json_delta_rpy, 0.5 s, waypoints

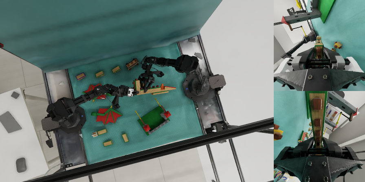R 56 -75 141, -90 39 -17, -32 -37 87, 31. L 56 -23 164, -28 -84 -47, 33 37 -87, 31. Camera -94 22 1495, 12 -4 -99, -24 -97 1

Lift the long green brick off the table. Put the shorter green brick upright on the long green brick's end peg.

{"right": {"position": {"x": 1.0, "y": -0.5, "z": 0.9}, "rotation": {"roll": 0.4, "pitch": -0.1, "yaw": 0.0}, "grip": 0.00}, "left": {"position": {"x": 0.1, "y": 1.5, "z": 0.7}, "rotation": {"roll": 0.1, "pitch": 0.5, "yaw": 0.3}, "grip": 0.76}}
